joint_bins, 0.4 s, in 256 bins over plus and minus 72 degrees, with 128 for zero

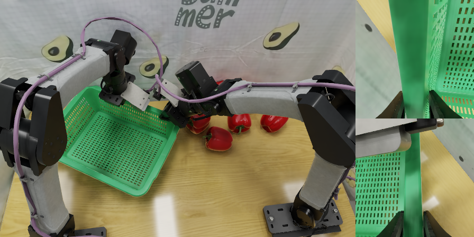R joints 41 105 63 -9 -17 -9, 319 27 102, 28 63 -73, 85 -52 -12, 18. L joints -24 115 92 -57 -8 97, 393 156 100, 21 5 -98, -84 51 -15, 22. Camera -103 38 773, 51 -6 -86, -12 -99 0

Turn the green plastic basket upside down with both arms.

132 119 145 99 139 121 42 129 104 116 144 130 126 1
